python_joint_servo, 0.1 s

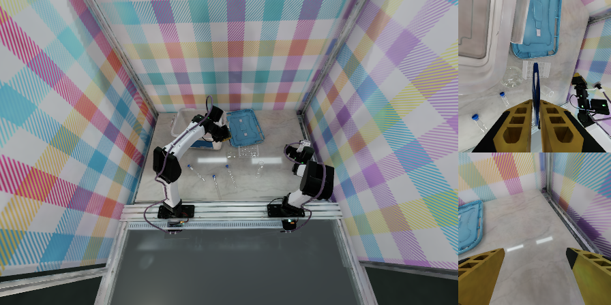R joints -22 88 23 39 -11 3, 366 -419 86, 88 -15 -45, -23 -96 -13, 93. L joints -32 110 104 -56 20 -48, 369 10 207, 20 -52 -83, 12 -83 55, 8. Camera -173 -3 963, 51 1 -86, -1 -100 -2
right.servo_j([-0.384, 1.532, 0.402, 0.673, -0.195, 0.056])
right.gripper.move(0.093)
left.servo_j([-0.566, 1.911, 1.812, -0.971, 0.341, -0.838])
left.gripper.move(0.008)

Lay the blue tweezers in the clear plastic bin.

left.servo_j([-0.371, 1.950, 1.943, -0.956, 0.502, -0.663])
left.gripper.move(0.000)
